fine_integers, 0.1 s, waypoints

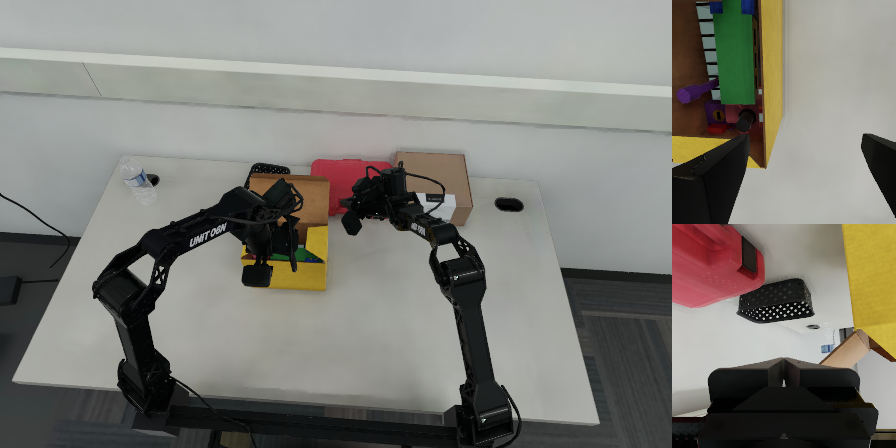R 543 -20 210, 37 80 -48, -90 44 4, 0. L 314 154 271, 10 1 -99, -99 -5 -10, 67. Camera -138 -41 1136, 55 3 -84, 9 -100 2
54281,-1970,20999,-11152,18355,7075,0,31351,15429,27111,-22233,21086,-1050,6651

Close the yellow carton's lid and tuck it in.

56379,-635,20589,-11205,18389,6942,0,31294,15478,27094,-22216,21110,-1070,6719
